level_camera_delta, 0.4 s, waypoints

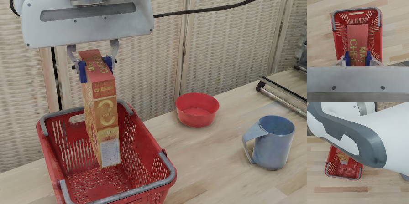R -92 267 527, 7 98 -19, -94 0 -33, 28. Camera 558, 0 52 85, 100 -1 0

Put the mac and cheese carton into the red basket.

R500587500501500501496
